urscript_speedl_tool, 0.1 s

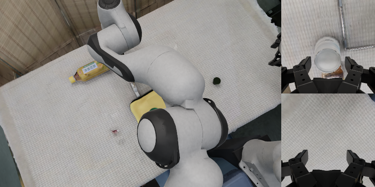R 550 863 395, 0 100 0, -27 0 -96, 72. L -99 923 445, -1 100 -2, 33 -2 -94, 63. Camera 1018, 0 97 26, 100 0 0

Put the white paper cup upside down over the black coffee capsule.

speedl(in_tool([0.000, 0.000, 0.000, 0.00, 0.00, 0.00]), a=5) # right
rq_move(38) # right
speedl(in_tool([-0.001, 0.002, -0.004, 0.00, 0.00, 0.00]), a=5) # left
rq_move(90) # left
